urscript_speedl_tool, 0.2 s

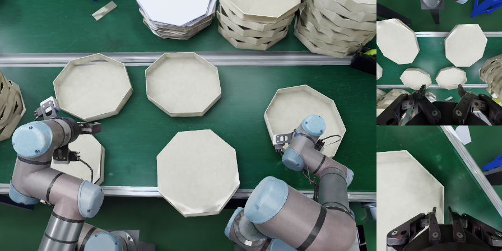R 404 1292 396, -1 100 0, -59 0 -81, 35. L -361 915 375, 2 88 48, -100 0 3, 88. Camera 1334, -2 93 38, 100 2 0

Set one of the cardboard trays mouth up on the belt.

speedl(in_tool([0.000, -0.001, 0.011, 0.00, 0.00, 0.00]), a=5) # right
rq_move(152) # right
speedl(in_tool([0.000, 0.000, 0.000, 0.00, 0.00, 0.00]), a=5) # left
rq_move(0) # left
